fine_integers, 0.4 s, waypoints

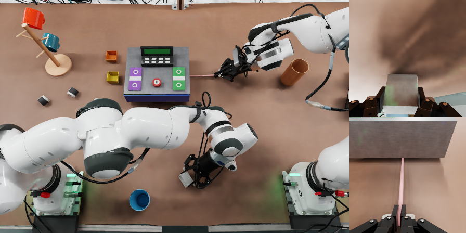R 511 -182 22, 0 77 -64, 100 0 1, 7. L -1 -19 30, -41 64 -65, -84 -54 0, 53. Camera -99 22 1033, 36 1 -93, 0 -100 -1
51088,-18199,2215,-16915,-17054,-8056,727,-140,-1864,3012,-22290,12172,10188,5306

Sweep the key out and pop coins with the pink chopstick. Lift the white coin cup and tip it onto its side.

51207,-16421,1989,-17223,-16934,-7834,0,-135,-1884,3022,-22285,12170,10197,1278
